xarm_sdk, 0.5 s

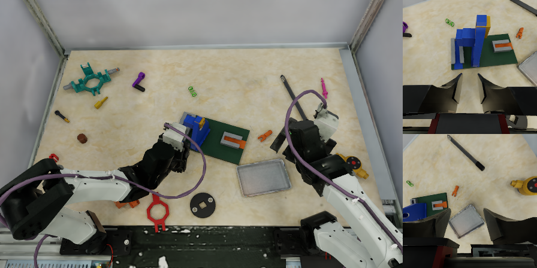R 247 -266 125, 73 -16 -66, -42 -87 -25, 86. L 269 63 70, 82 -39 -43, -43 -90 0, 39. Camera -167 -35 953, 49 4 -87, 1 -100 -4
right.set_servo_cartesian([246.6, -266.2, 125.1, -159.1, -45.1, -40.9])
right.set_gripper_position(850)
left.set_servo_cartesian([269.2, 62.7, 70.3, 179.7, -64.6, -25.1])
left.set_gripper_position(381)

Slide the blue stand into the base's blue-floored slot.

right.set_servo_cartesian([246.7, -266.2, 125.4, -159.0, -45.1, -40.9])
left.set_servo_cartesian([276.5, 45.3, 76.1, 180.8, -69.3, -28.8])
left.set_gripper_position(394)
